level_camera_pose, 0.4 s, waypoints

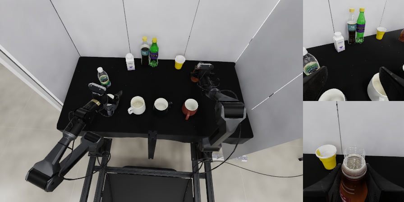R 316 778 651, 1 31 95, 100 1 -1, 39. L -193 701 434, 39 39 83, 91 -2 -41, 88. Camera 934, 1 88 47, 100 -2 0
R579695413501531595600501499039 L452675358539539583591498459088

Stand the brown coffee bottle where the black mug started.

R582703416503530595600500496000 L452675358539539583591498459089
